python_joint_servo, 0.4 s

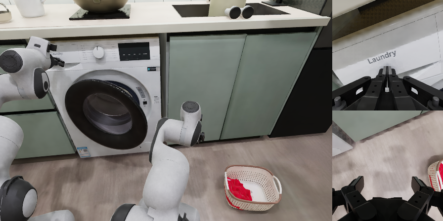R joints -23 -46 -2 -152 -2 126 -45, 351 -418 392, 31 -14 -94, -41 -91 0, 85. L joints 10 -25 -11 -108 -4 151 -26, 582 212 784, 92 0 -38, -13 -94 -32, 1. Camera -336 -197 1157, 78 -10 -62, -13 -99 0
right.servo_j([-0.406, -0.811, -0.040, -2.662, -0.028, 2.200, -0.790])
right.gripper.move(0.085)
left.servo_j([0.177, -0.435, -0.189, -1.876, -0.067, 2.628, -0.451])
left.gripper.move(0.001)

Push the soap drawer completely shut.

left.servo_j([0.169, -0.482, -0.180, -1.915, -0.076, 2.620, -0.442])
left.gripper.move(0.015)
